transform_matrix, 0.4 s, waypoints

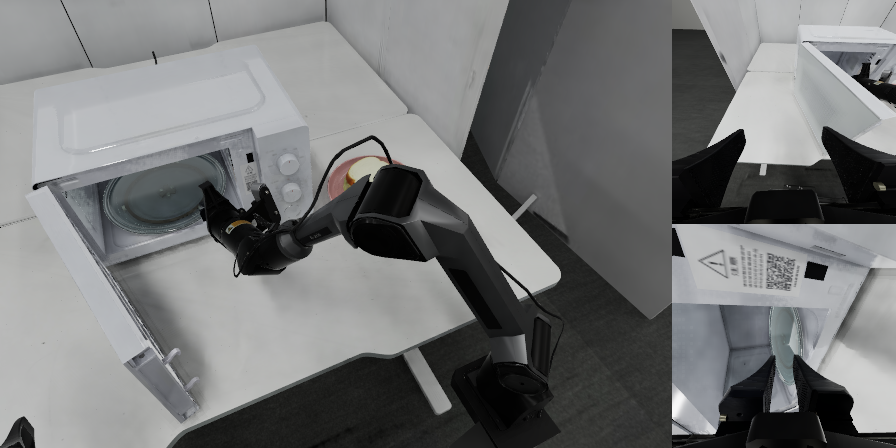R 480 21 109, 90 24 -35, -33 -13 -93, 23. L 109 312 266, 86 5 -51, 7 -100 2, 100. Camera -112 21 727, 58 -26 -77, -40 -92 0
right matrix: 0.276 -0.329 0.903 0.480 -0.960 -0.134 0.244 0.021 0.040 -0.935 -0.353 0.109; gripper: 0.023
left matrix: 0.504 0.072 0.861 0.109 0.053 -0.997 0.052 0.312 0.862 0.020 -0.506 0.266; gripper: 0.100

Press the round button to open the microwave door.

right matrix: 0.299 -0.379 0.876 0.480 -0.954 -0.137 0.266 0.030 0.019 -0.915 -0.403 0.086; gripper: 0.022
